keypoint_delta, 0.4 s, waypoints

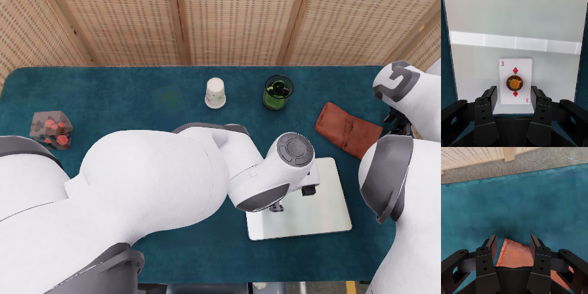R 530 851 419, 0 100 -1, -12 -1 -99, 45. L 130 821 199, 0 100 0, 10 0 -100, 46. Camera 891, -1 92 38, 100 1 0

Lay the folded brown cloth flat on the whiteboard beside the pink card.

R500512500501500505500500496 L500500500500500505501500496
